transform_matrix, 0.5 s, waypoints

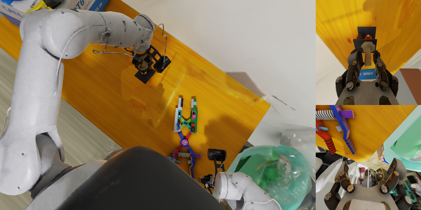R 263 -212 99, 0 0 -100, 57 -82 0, 117. L 469 341 150, 0 1 -100, -100 -1 0, 28. Camera 182 20 1039, 19 16 -97, 63 -78 0
right matrix: 0.825 0.565 -0.003 0.263 0.565 -0.825 -0.003 -0.212 -0.004 0.000 -1.000 0.099; gripper: 0.117
left matrix: 0.009 -1.000 0.000 0.469 -1.000 -0.009 0.005 0.341 -0.005 0.000 -1.000 0.150; gripper: 0.028

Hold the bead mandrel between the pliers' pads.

right matrix: 0.824 0.567 -0.003 0.263 0.567 -0.824 -0.003 -0.212 -0.004 0.001 -1.000 0.099; gripper: 0.119
left matrix: 0.008 -1.000 -0.001 0.469 -1.000 -0.008 0.002 0.342 -0.002 0.001 -1.000 0.138; gripper: 0.001
